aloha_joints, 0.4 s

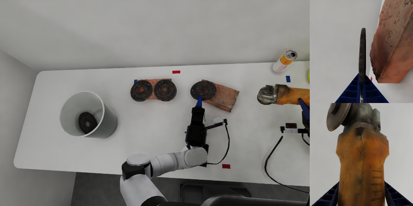R joints -34 -55 88 -68 115 89 -49, 399 -220 231, 71 60 37, -67 43 60, 64. L joints -29 37 -77 -88 -69 63 47, 452 117 87, 97 -21 -13, -17 -16 -97, 6. Camera 152 197 924, 31 16 -94, 4 -99 -16
[-0.511, 0.644, -1.345, -1.527, -1.201, 1.099, 0.815, 0.06, -0.591, -0.968, 1.537, -1.194, 2.016, 1.554, -0.857, 0.62]

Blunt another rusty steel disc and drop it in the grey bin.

[-0.489, 0.603, -1.293, -1.616, -1.188, 1.086, 0.565, 0.00, -0.591, -0.968, 1.537, -1.194, 2.016, 1.554, -0.857, 0.22]
